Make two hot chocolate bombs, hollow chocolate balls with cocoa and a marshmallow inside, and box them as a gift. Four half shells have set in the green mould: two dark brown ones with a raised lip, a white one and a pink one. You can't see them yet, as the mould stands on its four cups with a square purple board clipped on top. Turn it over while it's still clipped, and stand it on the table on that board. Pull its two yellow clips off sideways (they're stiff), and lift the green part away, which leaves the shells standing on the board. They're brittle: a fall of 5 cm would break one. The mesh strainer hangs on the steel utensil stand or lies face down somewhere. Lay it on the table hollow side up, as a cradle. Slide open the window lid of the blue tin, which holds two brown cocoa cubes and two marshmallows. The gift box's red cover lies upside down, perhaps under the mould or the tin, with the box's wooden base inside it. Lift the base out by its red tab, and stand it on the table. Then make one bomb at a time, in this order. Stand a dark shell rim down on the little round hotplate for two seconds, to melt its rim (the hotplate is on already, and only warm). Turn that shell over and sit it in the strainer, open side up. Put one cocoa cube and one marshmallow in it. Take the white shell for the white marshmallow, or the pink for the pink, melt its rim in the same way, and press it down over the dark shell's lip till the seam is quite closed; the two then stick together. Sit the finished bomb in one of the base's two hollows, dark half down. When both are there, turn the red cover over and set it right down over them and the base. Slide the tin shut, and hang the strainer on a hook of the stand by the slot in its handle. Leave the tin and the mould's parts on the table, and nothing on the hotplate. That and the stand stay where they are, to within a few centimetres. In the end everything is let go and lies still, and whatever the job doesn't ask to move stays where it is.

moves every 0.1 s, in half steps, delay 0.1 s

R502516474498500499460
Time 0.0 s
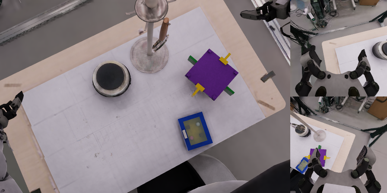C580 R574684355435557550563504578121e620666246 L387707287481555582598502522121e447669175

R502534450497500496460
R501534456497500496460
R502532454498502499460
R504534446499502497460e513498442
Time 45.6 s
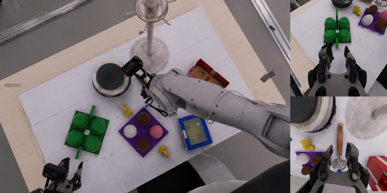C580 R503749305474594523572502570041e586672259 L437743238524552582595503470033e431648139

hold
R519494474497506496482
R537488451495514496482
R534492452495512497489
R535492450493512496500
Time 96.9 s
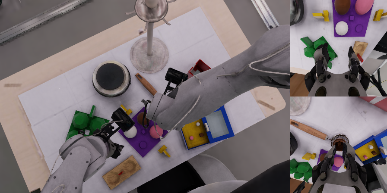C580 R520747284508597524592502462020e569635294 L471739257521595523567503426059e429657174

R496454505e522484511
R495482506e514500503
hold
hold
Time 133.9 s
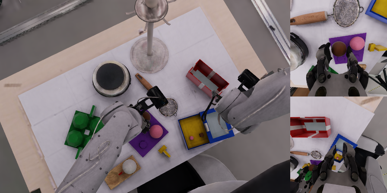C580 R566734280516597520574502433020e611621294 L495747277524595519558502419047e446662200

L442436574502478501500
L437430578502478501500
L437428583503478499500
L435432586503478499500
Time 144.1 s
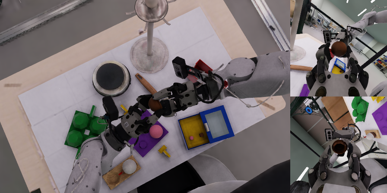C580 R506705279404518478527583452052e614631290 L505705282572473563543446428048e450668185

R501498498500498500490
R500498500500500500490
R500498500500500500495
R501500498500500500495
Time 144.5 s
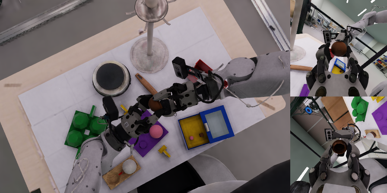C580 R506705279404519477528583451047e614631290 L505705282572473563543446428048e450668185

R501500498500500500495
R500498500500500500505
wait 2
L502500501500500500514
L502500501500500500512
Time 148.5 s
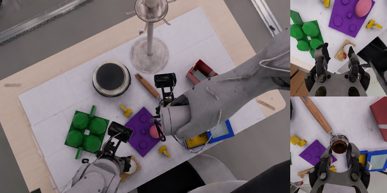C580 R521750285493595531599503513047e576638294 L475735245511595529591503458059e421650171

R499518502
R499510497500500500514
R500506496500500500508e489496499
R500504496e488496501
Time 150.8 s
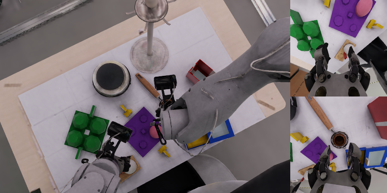C580 R521745283494594532599502511054e569631296 L475735245511595529591503458059e421650171

R525500472497538501490
R525500472497538501490
R526500475500538500490
R524500474500538500490
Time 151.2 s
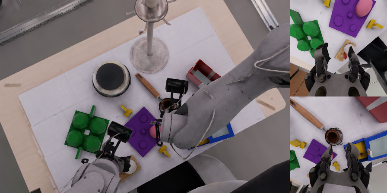C580 R526745278503594533599502484042e572635295 L475735245511595529591503458059e421650171

R524500474497538501490
R524500474497538501490
R528500476500538500490
R526500475500536500492
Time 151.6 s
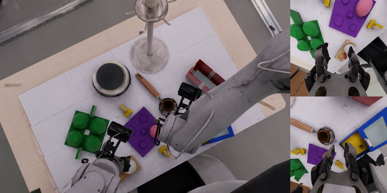C580 R530744273512594531590503457028e575640293 L475735245511595529591503458059e421650171

R527498473497538501495
R526498475497538501500
R525500477498538499500e502500501
R526500475498538499500e499496502
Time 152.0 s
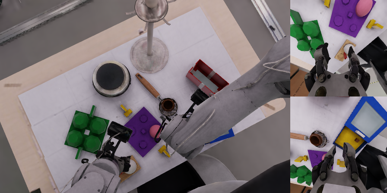C580 R535744267520595526575503434022e579643292 L475735245511595529591503458059e421650171

R523498480500534500500
R526496479500536500500
R516498486500522500500
R513500486498518499500e493488505
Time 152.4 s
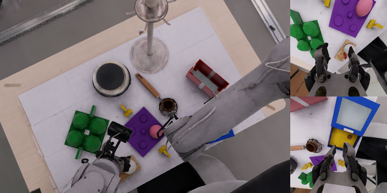C580 R539744263525595520556503417022e580643292 L475735245511595529591503458059e421650171

R516500486500524500500e489484508
R513498491502520501500
R508498493500510500500
R508498493498512499500
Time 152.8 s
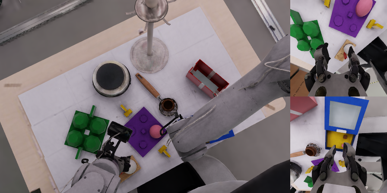C580 R541744261528595517544503410022e579641292 L475735245511595529591503458059e421650171

R510498489500516500500e493488505
R512500490500518500500e491484509
R508498493500514500500
R507498495500512500500
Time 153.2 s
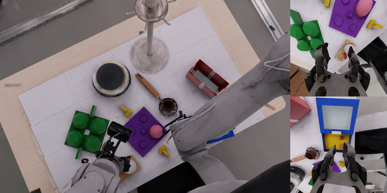C580 R543744259530595513533502406022e579640293 L475735245511595529591503458059e421650171

R504500495499506502500
Re496494503
Re492494503
hold
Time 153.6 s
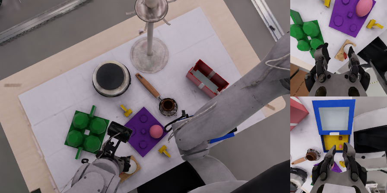C580 R544744258530595511529502404022e579639293 L475735245511595529591503458059e421650171

hold
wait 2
R501520494503498488500
R504542491507496477500
R509548491503496484500
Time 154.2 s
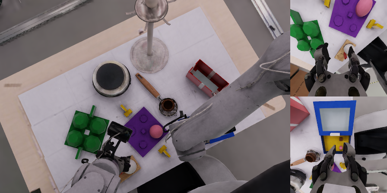C580 R544746258535593514530503405022e576640293 L475735245511595529591503458059e421650171

R513544495e473514487
R517534502e483502494
R510522507
R504510506503500499495
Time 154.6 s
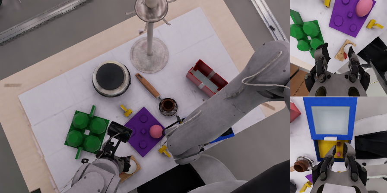C580 R546754257539591515531502405022e570644289 L475735245511595529591503458059e421650171

R502504501501500498495
R501502498500500500492
R503500499500500500492
R503500499500500500493
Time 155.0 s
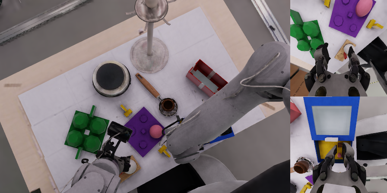C580 R546755258539591515531503405014e569644289 L475735245511595529591503458059e421650171

R503500499500500500495
R502502501500500500495
R502502501500500500495
R502502501500500500495
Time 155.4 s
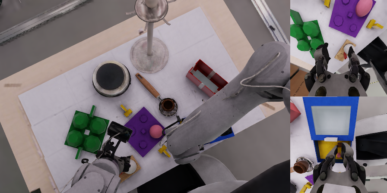C580 R547755258539591515531502405011e569644289 L475735245511595529591503458059e421650171

R498492499500500500506
R495484497
R487468498
R481458497
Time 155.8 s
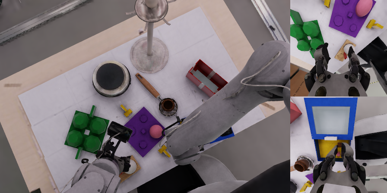C580 R546753257539591515531502405011e569644290 L475735245511595529591503458059e421650171

R485472499
R493490501
hold
hold
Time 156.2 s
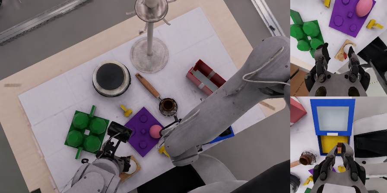C580 R544748257539591515531502405011e568641291 L475735245511595529591503458059e421650171

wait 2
R481492522499490502500
R461486543496478505500
R463488540497484505500
R462486541499484506500
R456480545496478507500
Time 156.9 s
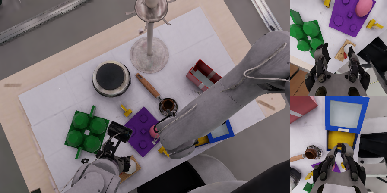C580 R539746263535592517542500409011e567637293 L475735245511595529591503458059e421650171

R453478551498478508500
R452480552498478508500
R451480554497476510500
R455480551498478508500
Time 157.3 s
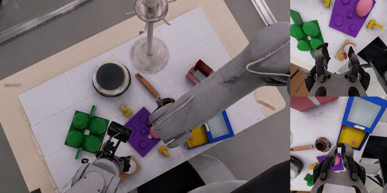C580 R530742272527594519557500418011e566632295 L475735245511595529591503458059e421650171

R455490551496478507500
R449502555496476509500
R456504550498480508500
R477524529500486504500
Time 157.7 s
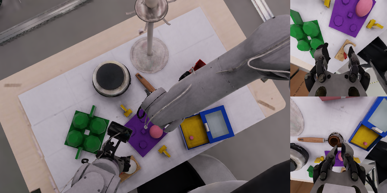C580 R521740282518596520570501428011e564628296 L475735245511595529591503458059e421650171

R492542512499490502500
R504536500
R505524498
R501522498
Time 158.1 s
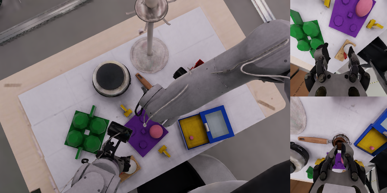C580 R519745285516597520573502432011e563630295 L475735245511595529591503458059e421650171

R502516496500498500514
R504508497500498500509
R504504497500500500505
R504504497
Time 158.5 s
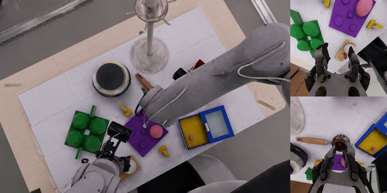C580 R519748285515597521574503432020e562631294 L475735245511595529591503458059e421650171

R504504497
R503504499
R503472499
R503442499
R497456505
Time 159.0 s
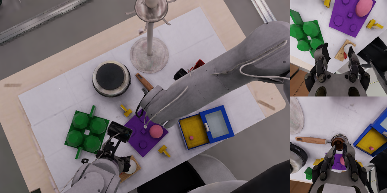C580 R520745284516597520574502432020e563630294 L475735245511595529591503458059e421650171

R497484505e513498504
Re509508500
hold
hold
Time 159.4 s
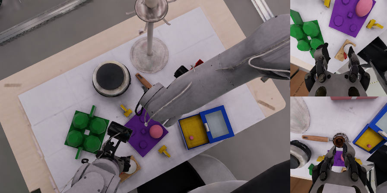C580 R519741285515597521574503432020e565628296 L475735245511595529591503458059e421650171

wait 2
R514480476
R530458452497504501500
R533456441497504501500
R533462447499504502500
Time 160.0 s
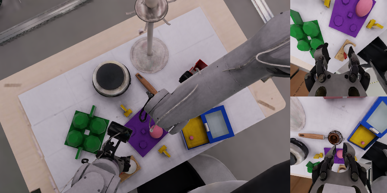C580 R523736278516597520573502431020e568626297 L475735245511595529591503458059e421650171

R534466443497504501500
R522480468
R520506468
R528524456499504502500
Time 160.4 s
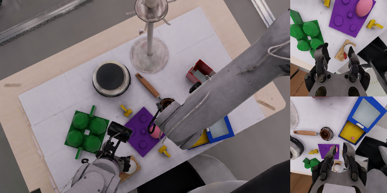C580 R528731269515597519571503430020e572625298 L475735245511595529591503458059e421650171

R539532443
R527522462
R519522471498502499500
R515524474
